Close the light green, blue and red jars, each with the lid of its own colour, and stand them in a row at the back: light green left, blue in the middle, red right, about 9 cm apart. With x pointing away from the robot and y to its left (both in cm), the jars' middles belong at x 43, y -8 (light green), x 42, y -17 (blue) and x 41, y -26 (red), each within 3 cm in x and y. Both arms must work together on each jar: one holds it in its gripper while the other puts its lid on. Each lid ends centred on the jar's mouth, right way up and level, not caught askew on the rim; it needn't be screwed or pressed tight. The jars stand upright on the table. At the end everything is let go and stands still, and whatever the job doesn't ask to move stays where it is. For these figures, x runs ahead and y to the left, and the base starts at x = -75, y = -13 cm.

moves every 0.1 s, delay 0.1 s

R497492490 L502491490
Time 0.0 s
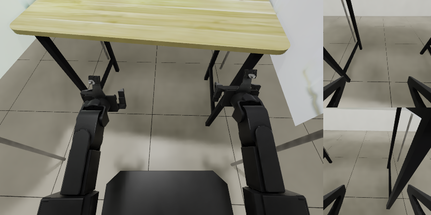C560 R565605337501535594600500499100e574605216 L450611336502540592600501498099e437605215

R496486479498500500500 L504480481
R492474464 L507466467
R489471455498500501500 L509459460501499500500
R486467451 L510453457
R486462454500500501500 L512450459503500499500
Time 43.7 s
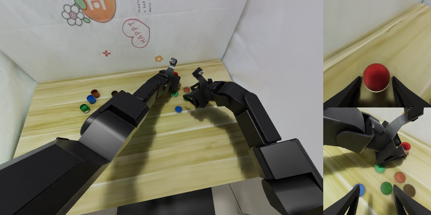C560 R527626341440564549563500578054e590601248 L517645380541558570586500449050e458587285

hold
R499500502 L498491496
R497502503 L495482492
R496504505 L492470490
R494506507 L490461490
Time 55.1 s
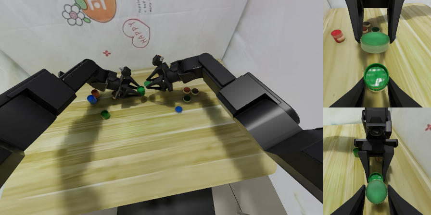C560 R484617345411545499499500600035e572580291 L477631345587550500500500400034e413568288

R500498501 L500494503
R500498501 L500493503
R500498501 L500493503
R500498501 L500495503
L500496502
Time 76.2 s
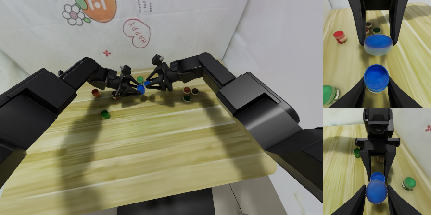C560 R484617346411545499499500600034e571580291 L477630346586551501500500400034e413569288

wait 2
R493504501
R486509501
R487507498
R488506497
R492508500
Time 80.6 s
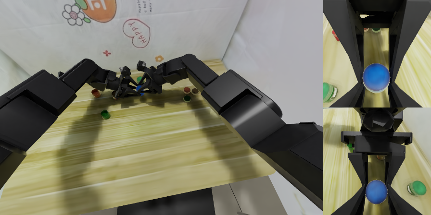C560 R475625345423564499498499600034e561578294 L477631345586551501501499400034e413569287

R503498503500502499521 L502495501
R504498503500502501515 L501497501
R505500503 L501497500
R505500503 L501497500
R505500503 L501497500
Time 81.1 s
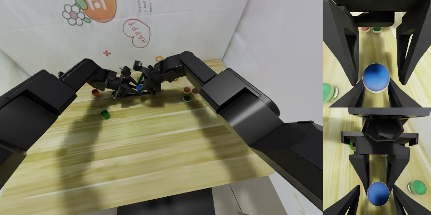C560 R474625345424565498497499600053e561578294 L477631346586551501501500400034e414569288

R505500503 L501497500
R509491503 L501497500
R513482503 L501497500
R522473505501502502500 L500498501
R534474507 L496499501
R538488506500507500500 L491502506499493502490
R534501503500509499500 L493503511499488501490
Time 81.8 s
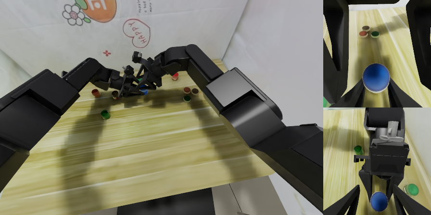C560 R478612345423564499497498600053e564581290 L481629347586550502502500400034e415571287

R527506492499510499500 L498504512500484499490e495516482
R526504490499511499500 L502512508498482500490e498523476
R531501493500512500500 L503513506498482502490
R534502496500512500500 L507507511498480499490
R536504498500512499500 L511504510499482499490
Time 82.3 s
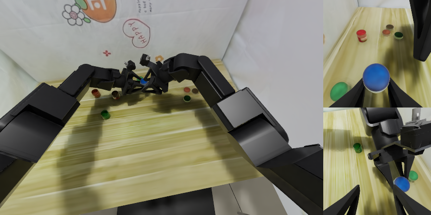C560 R482613339423563508510499600053e569590281 L481630355582551527531501405034e415579280

R538507499500512498500 L511504510500482498490
R540510502500512499500e527507477 L509505510500482499490
R543512503500512498500e528505478 L509507509498482499490
R546515504499512497500 L511506509499482498490
R543513504499512498500 L511506510499482499490
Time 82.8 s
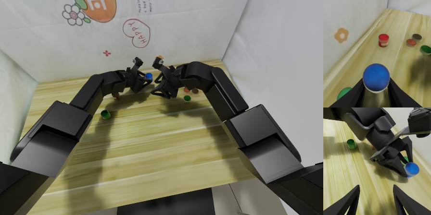C560 R494615338425562522527499596053e577596270 L487630366567549556564501423034e423590271

R543514504499512497500 L510508509498482500490
R545514504500512497500 L509508509499482500490
R546514504500512497500 L509508509499482500490
R546515503499513497500 L509510508498482500490
R545514504499513497500 L509517508498483500490
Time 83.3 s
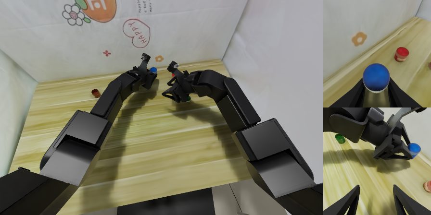C560 R506619339429562534543500590053e582599261 L491630374545548575586500449034e436597268

R545513503499512497500 L509524508498484500490
R543512503499510496500 L503534501496490501490
R539511502500509496500 L498536496496497501490
R534510502500508496500 L491531497497499502490
R530509501499507497500 L490526498497499503490
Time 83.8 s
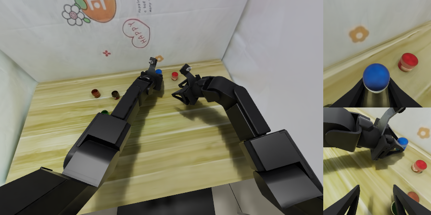C560 R515622340433562542554501584053e585600254 L496638376535548581592498461034e447599269

R530508502499506497500 L492516500498499503490
R531508502499506496500 L494511500499500503490
R531509502499506496500 L496509499
R529509501500506496500 L497510499
R529508501499506496500 L497511498
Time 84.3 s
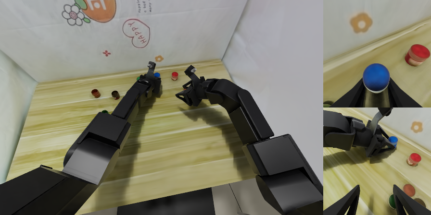C560 R519623340436561546559501581053e587601251 L494643376534549581593499462034e447598270

R529508500499505497500 L498510498
R527507501499505497500 L498509498
R525507501499504496500 L498507498e496496504
R521505500499503496500 L498505498e496496504
R521505501499502497500 L498504498
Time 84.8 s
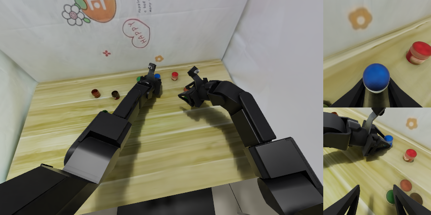C560 R521624340437562548561501579053e588601249 L496645376534549580592498462034e447597271

R520505501500502497500 L492505499
R521506501499503496500 L492505499
R517505500499502497500 L492505499
R507503499 L494503499
R504501500 L498502499
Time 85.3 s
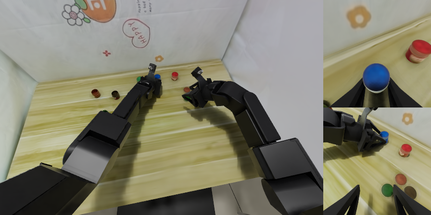C560 R526625341440563549563500578054e590601249 L494646376534549580592499462034e446597271

R503500500
R502500500
hold
hold
hold
hold
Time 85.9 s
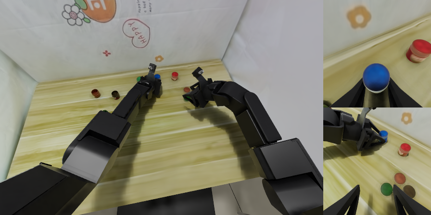C560 R527625341440563549563499578054e590600249 L494646376534549580592500462034e446597271

L500499499499500500504
hold
L499498499500500500517
L499498500500500499517
L500497500500500499512
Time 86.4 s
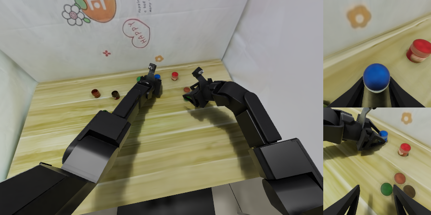C560 R527625341440563549563499578054e590600249 L493646376533550580592500462048e446597271

L501497500
L502497500
L501496501
L500487497
L498478494
L496463489
L492458484
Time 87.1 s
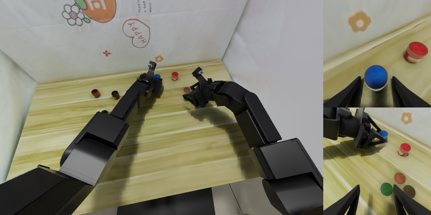C560 R527625341440563549563499578054e590600249 L494641374533552579592501461049e444598268

L486456473503499498500
L482458463503499498500
L481467460503499498500
L484473465503499498500
L486474470502499498500
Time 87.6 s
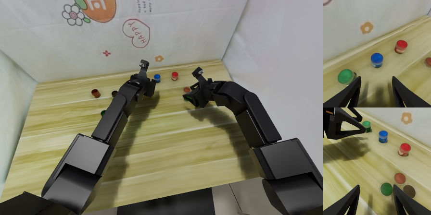C560 R527625341440563549563499578054e590600249 L486626357533552579592501461049e435604251

L489480480
L487482479
L486482474
L484480469
L487485477
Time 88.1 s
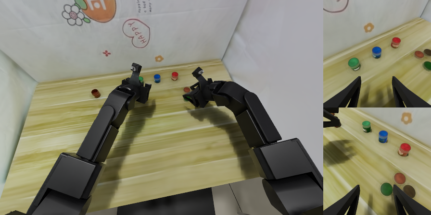C560 R527625341440563549563499578054e590600249 L482619347533551579592501461049e430605241

L490485482
L490486484
L490488483
L490491486
L492491489
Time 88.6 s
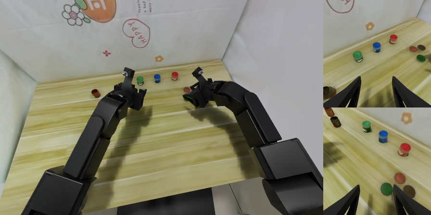C560 R527625341440563549563499578054e590600249 L478614338533550580592501461049e426605232

L493492491
L493494492
L493495493
L493495493
L493495492
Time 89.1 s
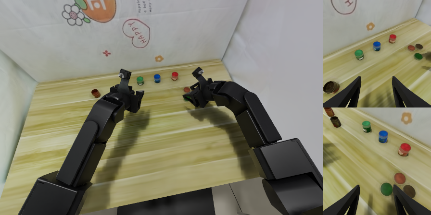C560 R527625341440563549563499578054e590600249 L477612334533550580592501461049e424605229

L494496494
L495498497
L496498499
L496498499
L497498499
L497498499
L497499499
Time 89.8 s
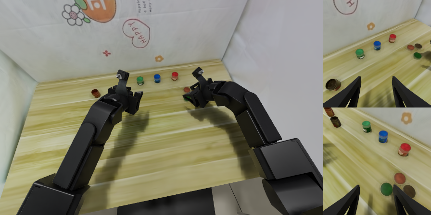C560 R527625341440563549563499578054e590600249 L475611333533550580592500462049e423605227

L498499499
hold
hold
hold
hold
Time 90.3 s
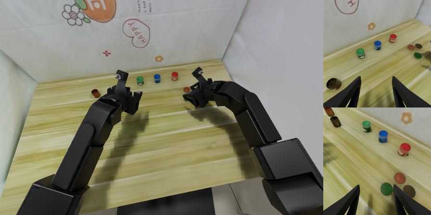C560 R527625341440564549563499578054e590600249 L475611333533550580592500462049e423605227

hold
hold
hold
hold
hold
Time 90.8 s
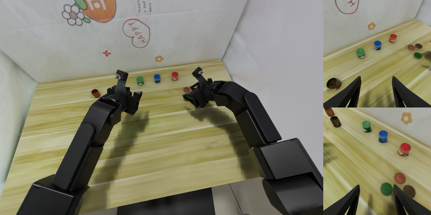C560 R527625341440564549563499578054e590600249 L475611332533550580593500462049e423604227

hold
hold
hold
hold
hold
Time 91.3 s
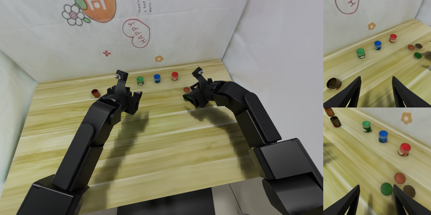C560 R527625341440564549563499578054e590600249 L475611332533550580593500462049e423604227

done
